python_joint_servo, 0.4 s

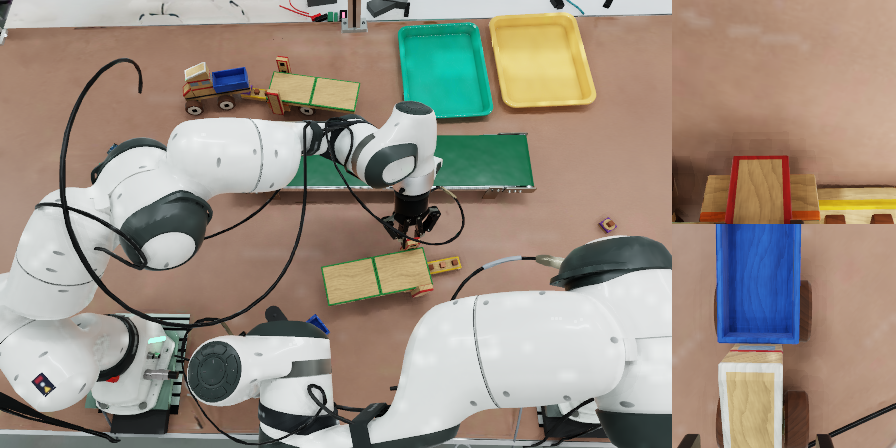R joints 91 33 3 -89 -2 122 145, -42 172 180, 0 0 -100, -77 -64 0, 54. L joints -44 52 -23 -75 -10 115 -69, 241 -135 86, -47 -7 -88, 23 -97 -4, 31. Camera -22 4 1024, 31 4 -95, 1 -100 -4
right.servo_j([1.586, 0.573, 0.046, -1.559, -0.042, 2.134, 2.532])
right.gripper.move(0.054)
left.servo_j([-0.776, 0.904, -0.408, -1.316, -0.180, 2.005, -1.207])
left.gripper.move(0.031)

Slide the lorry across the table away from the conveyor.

right.servo_j([1.585, 0.573, 0.047, -1.559, -0.042, 2.134, 2.532])
left.servo_j([-0.700, 0.798, -0.434, -1.521, -0.204, 2.051, -1.090])
left.gripper.move(0.000)
